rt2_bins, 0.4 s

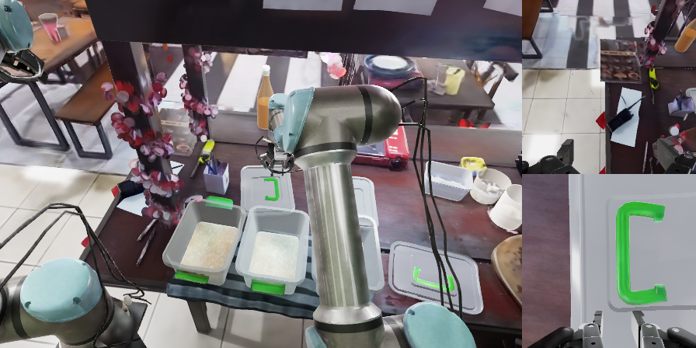R 676 -8 17, 0 0 -100, -16 99 0, 34. L 374 549 524, 47 -1 -88, 0 -100 2, 88. Camera -252 -71 899, 72 10 -69, 13 -99 0

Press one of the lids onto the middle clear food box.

0 112 127 164 128 128 128 157 128 128 128 128 128 128 0
